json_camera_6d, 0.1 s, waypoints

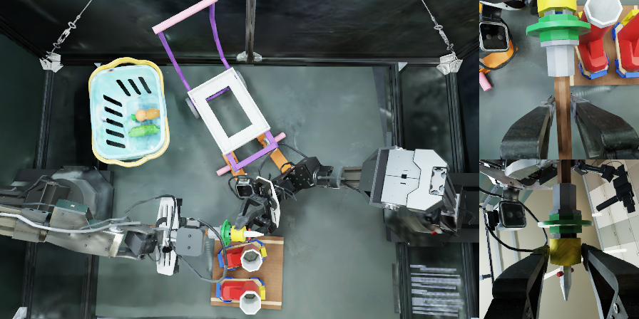R 2 160 659, -68 52 -52, 18 80 57, 32. L -95 164 684, 60 13 79, -2 99 -14, 12. Camera 866, -1 -15 -99
{"right": {"position": [0.002, 0.160, 0.659], "rotation": [-0.708, -0.296, 0.641, 0.179, 0.802, 0.569], "gripper": 0.032}, "left": {"position": [-0.095, 0.164, 0.684], "rotation": [0.796, -0.070, -0.601, -0.022, 0.989, -0.144], "gripper": 0.012}}

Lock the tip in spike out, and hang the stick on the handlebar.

{"right": {"position": [0.008, 0.160, 0.657], "rotation": [-0.701, -0.299, 0.648, 0.178, 0.806, 0.565], "gripper": 0.050}, "left": {"position": [-0.093, 0.163, 0.682], "rotation": [0.789, -0.087, -0.608, -0.006, 0.989, -0.148], "gripper": 0.000}}
